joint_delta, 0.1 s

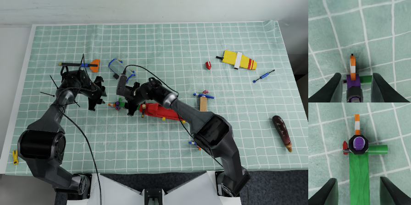R joints 44 122 -96 24 43 -49, 329 112 82, 10 49 -87, 98 -18 1, 37. L joints -5 102 -72 -15 58 -77, 349 217 87, 7 -21 -98, 98 -18 10, 25. Camera 6 0 928, 36 -1 -93, -2 -100 0

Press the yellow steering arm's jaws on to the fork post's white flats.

R498501501500503501501 L531463534553459493501
